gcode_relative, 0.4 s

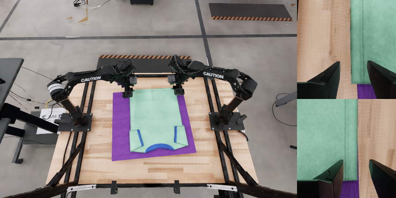R 216 -151 118, 10 32 -94, 99 6 12, 31. L 205 118 116, 12 -39 -91, -99 -6 -11, 31. Camera -253 8 928, 42 0 -91, -1 -100 -1

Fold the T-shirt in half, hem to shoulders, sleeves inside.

T1 G91 G1 X0.2 Y1.9 Z-5.5 A0.0 B0.0 C0.0 S32.0
T2 G91 G1 X1.7 Y-2.4 Z-5.8 A0.0 B0.0 C0.0 S31.5
